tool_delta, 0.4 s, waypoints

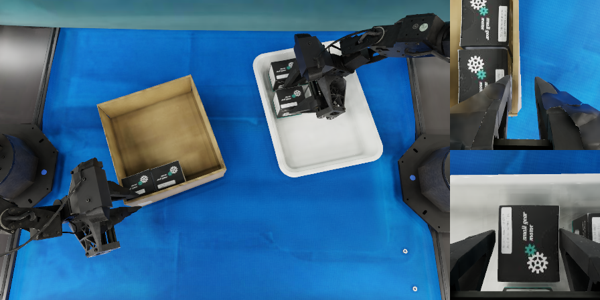R 140 631 301, -57 81 -12, -19 1 98, 51. L -173 601 76, 63 75 20, 30 -1 -95, 18. Camera 687, -1 96 28, 100 1 0

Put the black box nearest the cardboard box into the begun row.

R507503493500500500488 L491493504502498501486
